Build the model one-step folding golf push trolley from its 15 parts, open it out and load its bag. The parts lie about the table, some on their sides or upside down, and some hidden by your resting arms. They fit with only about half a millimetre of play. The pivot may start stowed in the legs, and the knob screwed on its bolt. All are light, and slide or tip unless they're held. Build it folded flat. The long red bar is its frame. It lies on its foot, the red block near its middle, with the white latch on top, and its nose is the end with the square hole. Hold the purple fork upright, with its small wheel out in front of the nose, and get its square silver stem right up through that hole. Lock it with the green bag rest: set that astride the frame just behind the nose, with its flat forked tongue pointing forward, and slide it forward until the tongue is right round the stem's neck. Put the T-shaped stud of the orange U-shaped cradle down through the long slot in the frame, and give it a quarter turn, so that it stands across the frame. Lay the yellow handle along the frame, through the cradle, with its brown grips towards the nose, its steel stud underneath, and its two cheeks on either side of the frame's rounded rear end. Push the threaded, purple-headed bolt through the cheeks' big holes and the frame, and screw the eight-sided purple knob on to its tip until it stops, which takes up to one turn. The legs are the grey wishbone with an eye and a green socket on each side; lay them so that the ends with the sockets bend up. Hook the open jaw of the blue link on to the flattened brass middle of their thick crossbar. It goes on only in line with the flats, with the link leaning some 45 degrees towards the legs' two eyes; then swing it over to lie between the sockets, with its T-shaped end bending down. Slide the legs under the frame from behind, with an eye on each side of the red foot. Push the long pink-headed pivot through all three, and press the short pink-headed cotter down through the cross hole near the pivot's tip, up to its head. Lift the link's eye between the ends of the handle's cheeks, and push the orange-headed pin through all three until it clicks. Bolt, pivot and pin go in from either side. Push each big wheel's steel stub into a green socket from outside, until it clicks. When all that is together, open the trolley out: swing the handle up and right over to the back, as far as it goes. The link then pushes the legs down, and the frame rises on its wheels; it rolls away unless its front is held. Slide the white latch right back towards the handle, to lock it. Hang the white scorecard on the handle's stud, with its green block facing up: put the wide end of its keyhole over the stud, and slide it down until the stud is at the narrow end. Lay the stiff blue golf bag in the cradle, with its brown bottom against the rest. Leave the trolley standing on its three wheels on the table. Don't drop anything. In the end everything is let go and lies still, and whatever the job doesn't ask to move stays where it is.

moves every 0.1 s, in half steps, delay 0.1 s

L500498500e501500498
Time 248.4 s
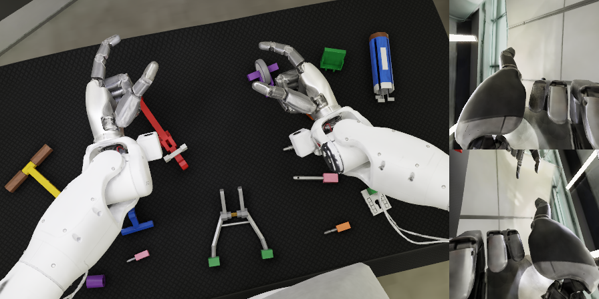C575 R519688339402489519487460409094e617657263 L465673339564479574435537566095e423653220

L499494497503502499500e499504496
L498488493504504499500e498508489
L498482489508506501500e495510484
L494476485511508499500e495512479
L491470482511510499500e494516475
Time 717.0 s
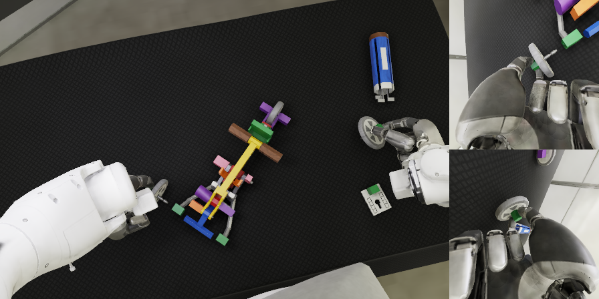C575 R583717320440570538420446473018e643628248 L462723290558570542463568437015e431607237

hold
R498496495499504504490e501498496
R490484486492510512490e506494489
R482470473482518521490e512488483
R471458460478522528490e515484475
R462452451474522533490e516486472
R453450446471520534490e516488472
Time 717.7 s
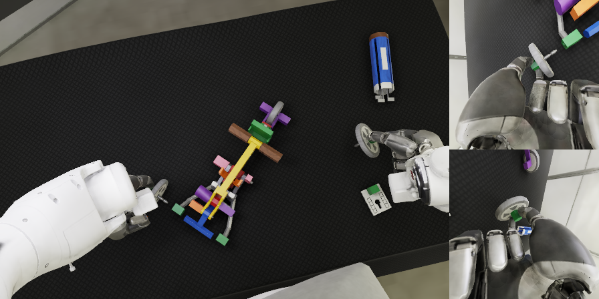C575 R577708311431563537432427497018e646625244 L462723290558570542463568437015e431607237

R451450445474516531490e514492473
R459460454478512526490e510496478
R474474472486506516490e506500487
R491490489496502505490e502500494
hold
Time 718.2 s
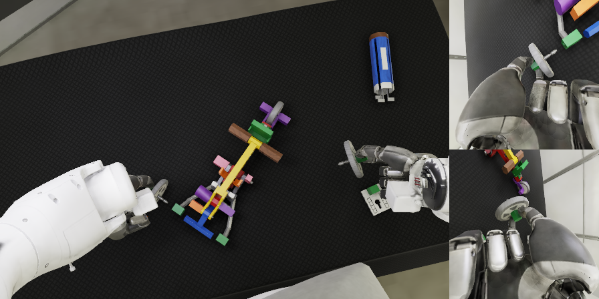C575 R568700301423554534447416515018e648624239 L462723290558570542463568437015e431607237

hold
hold
hold
R499502497e499500502
R496506494495502502490e499500504
R493510491490502505490e497500508
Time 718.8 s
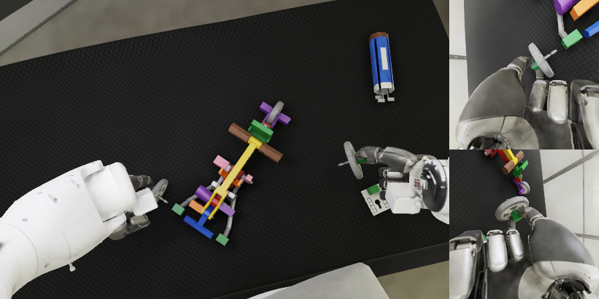C575 R568700301423554533448416517018e648624239 L462723290558570542463568437015e431607237

R489518483485504506490e494500511
R484522478483506507490e493502514
R481526475480506510490e492504516
R477528469475508512490e492506518
R472530465472510514490e488508521
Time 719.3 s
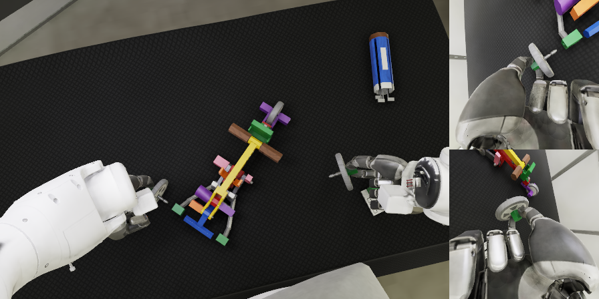C575 R563706295420553528457417535018e646625243 L462723290558570542463568437015e431607237

R467530461470512513490e488512523
R464530458466514514490e485516525
R461530453463514515490e485518525
R456528451463516517490e483522524
R451528451460520518490e482528521
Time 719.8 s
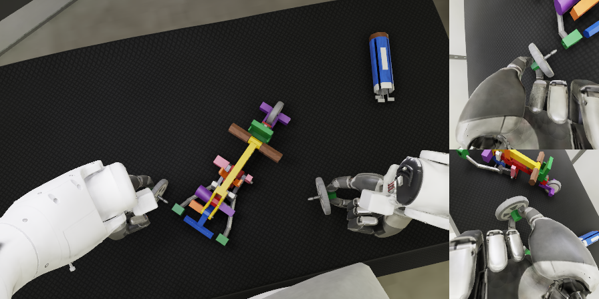C575 R553714283416549523476429566018e642630249 L462723290558570542463568437015e431607237

R449526451458520517490e482532521
R448522448458522517490e481536517
R445518449457524515490e482538515
R447516452457524515490e481542512
R446514454457524515490e483544507
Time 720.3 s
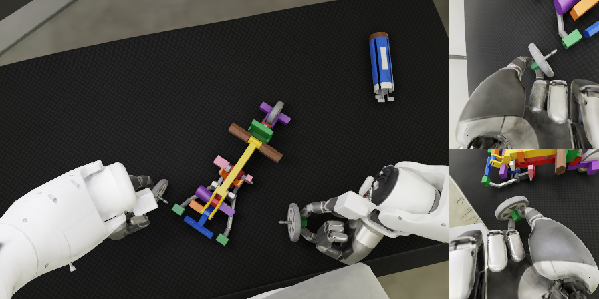C575 R538719270413545523503460592018e638639253 L462723290558570542463568437015e431607237

R448514455455526514490e482544504
R451512458454526512490e483544500
R455508463456526510490e484544497
R459508467459524509490e486542493
R462508470461524508490e486540491
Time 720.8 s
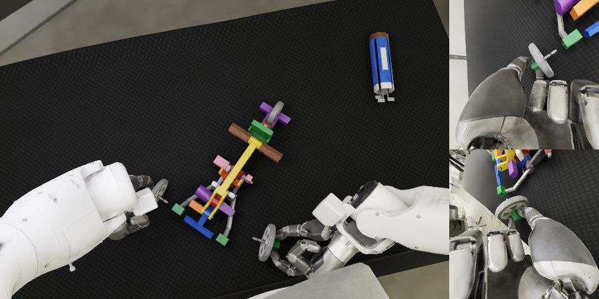C575 R525722260414545526530502595018e634650253 L462723290558570542463568437015e431607237

R465506473461522508490e489538488
R470504477464520507490e489534488
R475504481469516504490e491528489
R480504485475514504490e493524489
R486504487480512504490e495520490
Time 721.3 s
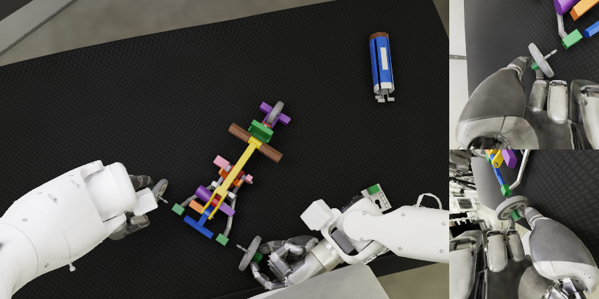C575 R518722255416548527545532583017e631659250 L462723290558570542463568437015e431607237

R490504492485508501490e496514492
R493502496492504499490e498508495
R497502497e499504497
hold
hold
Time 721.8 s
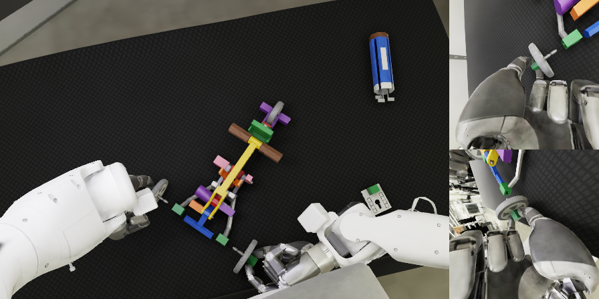C575 R516723254417550527548538579017e630661249 L462723290558570542463568437015e431607237

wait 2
R498502499 L502502501
R497504501 L504502499
R497504503 L505504498498500499490
R495504502 L503504497
R495504502 L503504497
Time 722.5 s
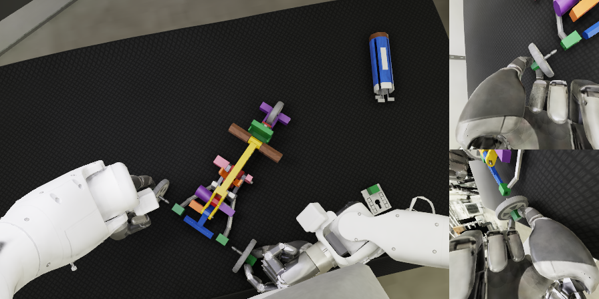C575 R516724254417550527548538579017e629661249 L463723290558570541464568437015e432607237

R497504503e492492516 L503504499e514494509
R497502503499498502490e491490520 L503504499498500499490e517492512
R496502507 L504502499
R495504502 L505502498
R495504502 L504504499
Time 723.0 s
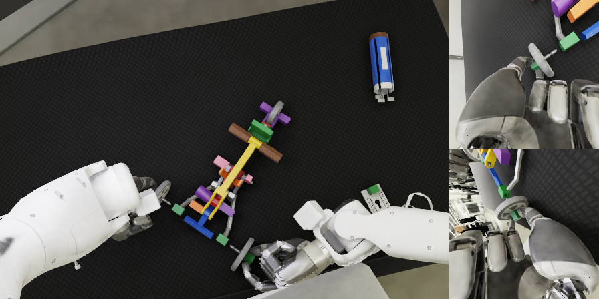C575 R515725255417549526548539579017e628661252 L464724289559570541464568436015e434606239

R497504503 L504504499498502499490
R497502503 L503504499
Re494492513
Re496492511 Le509496505
Le509496505
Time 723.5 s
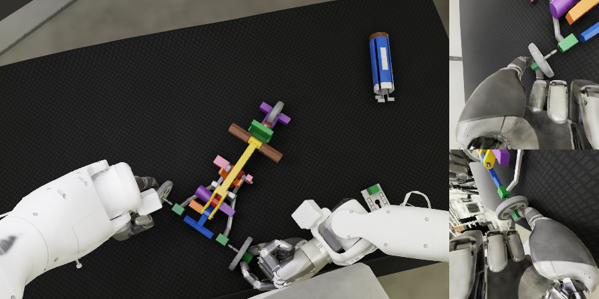C575 R514725255417549526547539579017e627661253 L464725289559570540464568436015e434606239

hold
hold
hold
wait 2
L504500495
R497498501 L504500493499498502490
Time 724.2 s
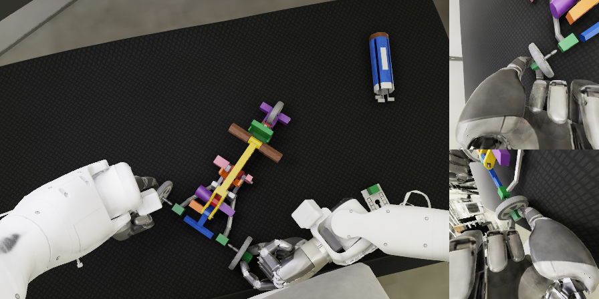C575 R514725255417549526547539579017e626661253 L465725289559570540463568436015e435606240

R496498505 L504500495
R496500505 L504500495
R494500504 L504500495
R495500502e492492512 L503500497
R495500502e493492514 L505500498
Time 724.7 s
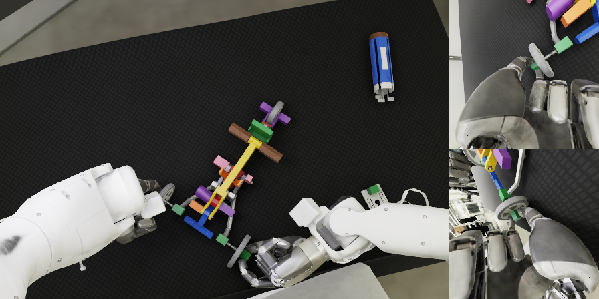C575 R513725256417549526547539579017e625661254 L466725288558570540463567436015e435605240

R494498504 L505500498
R494498504 L505500498e511494506
R495500502 L503500497e511492506
R495500502 L503500497
R495500502 L505500498
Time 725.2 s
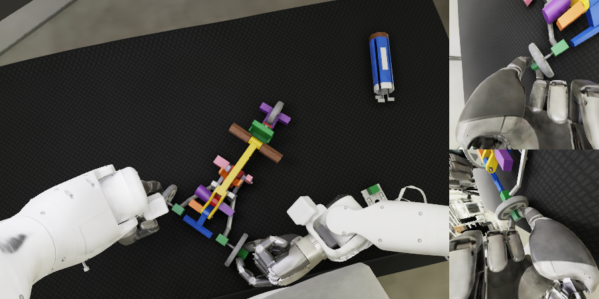C575 R512725257417549526547539579017e624660256 L467725287558570540464567436015e437605240

R494500504 L506500496
R497500503 L503500497
Re495492509
Re497492509
hold
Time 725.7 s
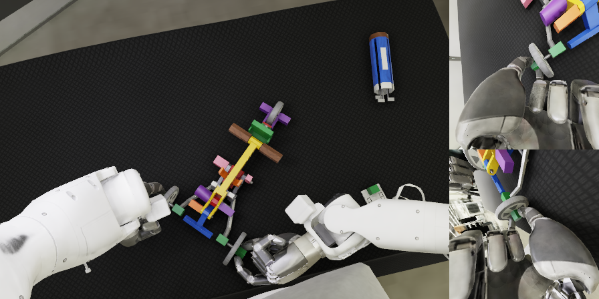C575 R511725258417549526547539579017e623659257 L468725287558570540464567436015e437605240

hold
hold
hold
hold
R497500501 L503500499
R494500504 L505500498
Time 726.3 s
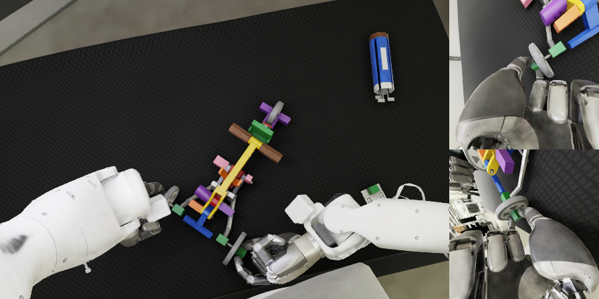C575 R511725258417549526547539579017e623659258 L468725286558571540463567436015e437605240

R494500504 L506500496
R495500502 L506500496
R495500502 L506500496
R494500504 L506500496
R494498504 L508500496
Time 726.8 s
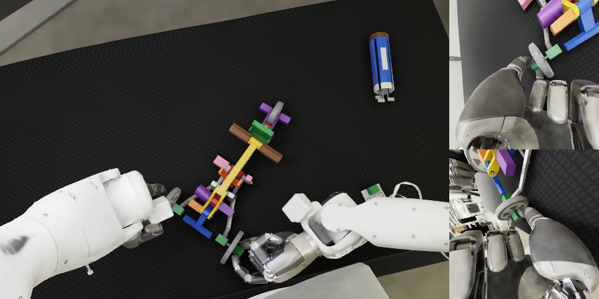C575 R509725259417549526547539579017e622660258 L469725286558571540463567436015e437605240

R494498504 L508500496
R494500504 L506500496
R494500504 L506500496
R494498504 L508500496
R494500504 L508500496
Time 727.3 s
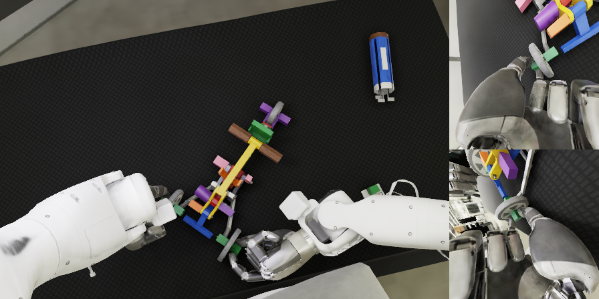C575 R508725260417549526547539579017e621660259 L470725285558571540463567436015e437605240

R497500503 L503500497
Re495494509 L503500497
Re496492507 L505500498
L505500498
L505500498
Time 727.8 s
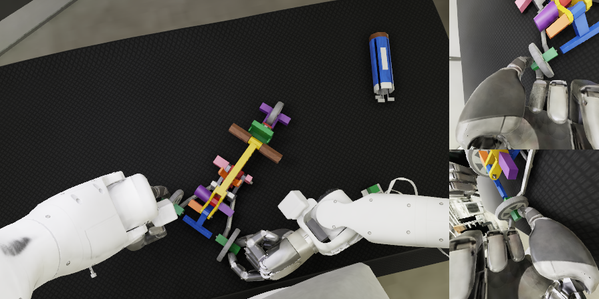C575 R508725259417549525547539579017e620659260 L470725285558571541463567436015e437604240

L505500498
L505500498
L505500498
L505500498
L505500498
L505500498
L505500498
L505500498
R499498502500500500514 L505500498501500498514
R499498502500500500510 L505500498501500498511
R499500502499502502508 L504500499499500497507
L499500502
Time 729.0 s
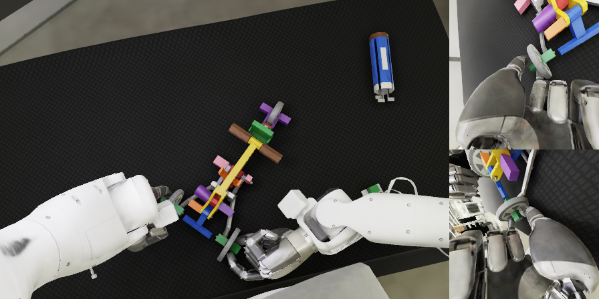C575 R508725260417549526548540579023e620659260 L471725284559570541464567435021e436604240

hold
hold
R505496498 L494496498
R510494495 L491492495
R513494498 L491490495
R511494498 L493490496
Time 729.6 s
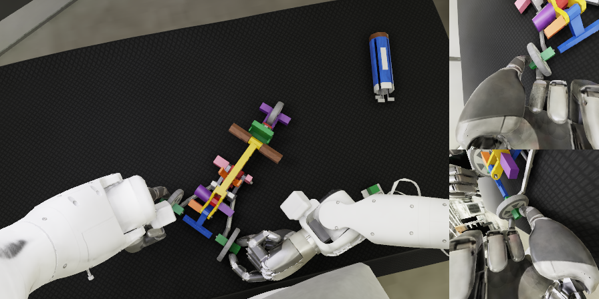C575 R509724259417549526547540579023e621658259 L470723283559570541464567436021e436603239

R510494497 L493490496
R510496497 L492492497
R509498499 L494494498
R507498498 L496494499
R507496498 L496494499
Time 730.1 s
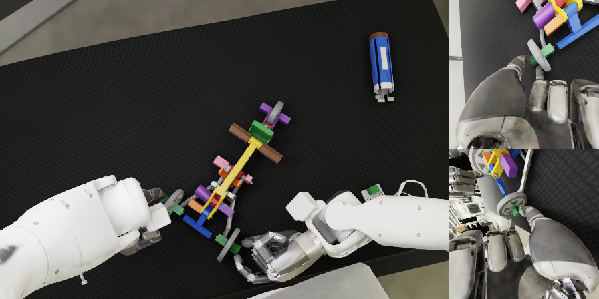C575 R511723259417549526547540579023e624657258 L468722282559570541464567436021e435601238

R507496498 L497494497
R507496498 L497494497
R507498498 L494494498
R507498498 L494494498
R505496498 L496496499
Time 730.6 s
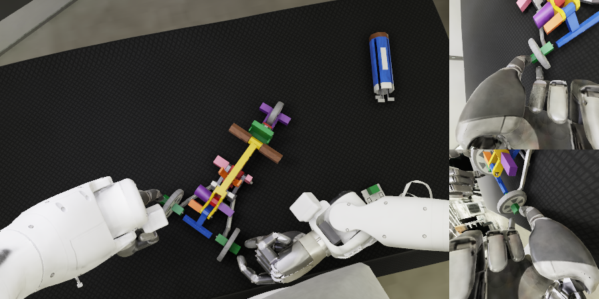C575 R513722258417549526548539579023e625656258 L467720282559570541464567436021e434600237

R505496498e502490505 L496496499
R506498500e502490505 L496494499
R506496502 L496494499e506490500
R507496498 L497494497e508490501
R507496498 L496494499
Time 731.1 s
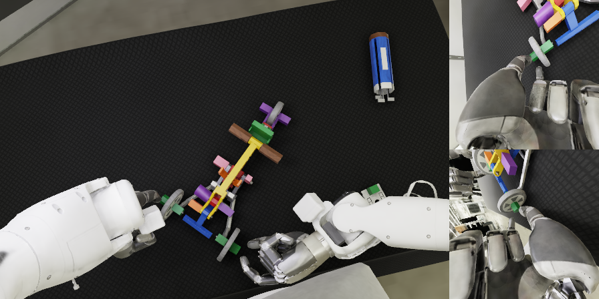C575 R514721258417549526547539579023e626655258 L466719281559570540464567436021e434599236

R504498499 L498496499
L500498500
hold
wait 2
R503496503507496498500e501494503
R510486514523484493500e505476510
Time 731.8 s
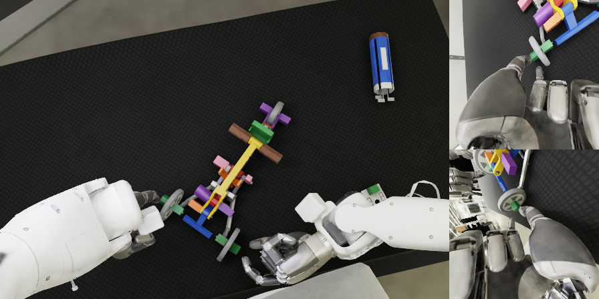C575 R515720258417549526547538580023e627652258 L466719281559570541464567436021e435598236

R523474531547472487500e509456516
R535466552565464482500e514440515
R542458574575462477500e517432512
R547448590583464474500e520428505
R549438597583470474500e522432497
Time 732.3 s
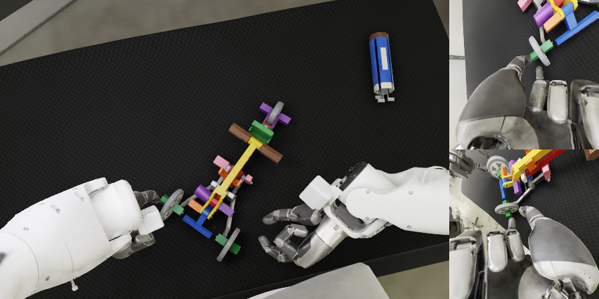C575 R525711273417548528517474595023e630639261 L466718281559570541464567436022e435598236

R542436593575478477500e520442492
R532442579561484483500e516456491
R519460549536492489500e508474494
R507484517512498496500e503492497
hold
